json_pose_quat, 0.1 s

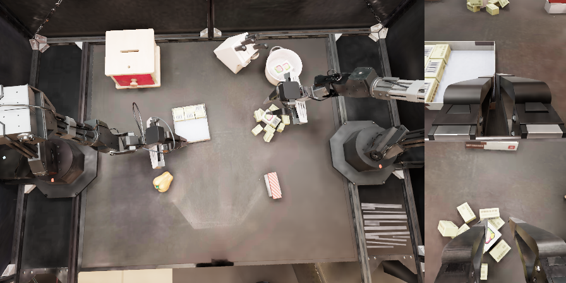R 142 -171 73, -3 74 -68, 99 13 10, 26. L 54 95 28, 10 -90 -42, -99 -11 1, 1. Camera -146 15 917, 22 -1 -98, -4 -100 0
{"right": {"position": [0.142, -0.171, 0.073], "rotation": [0.272, -0.589, -0.701, -0.297], "gripper": 0.026}, "left": {"position": [0.054, 0.095, 0.028], "rotation": [0.360, 0.632, -0.560, 0.397], "gripper": 0.001}}

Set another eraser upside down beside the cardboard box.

{"right": {"position": [0.135, -0.176, 0.063], "rotation": [0.285, -0.596, -0.695, -0.284], "gripper": 0.025}, "left": {"position": [0.053, 0.095, 0.028], "rotation": [0.360, 0.632, -0.560, 0.398], "gripper": 0.000}}
